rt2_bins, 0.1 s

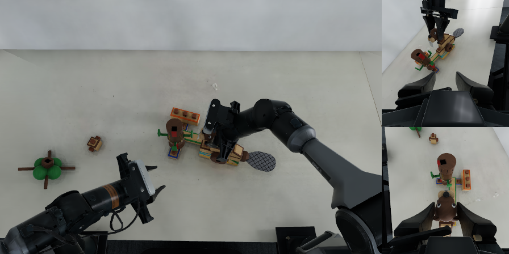R 290 -55 162, 13 48 -87, 96 -27 0, 46. L 163 92 185, 46 -58 -67, -88 -41 -25, 44. Camera 2 2 849, 42 1 -91, 1 -100 0

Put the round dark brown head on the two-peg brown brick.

0 128 128 127 128 128 128 255 128 128 128 128 128 128 141
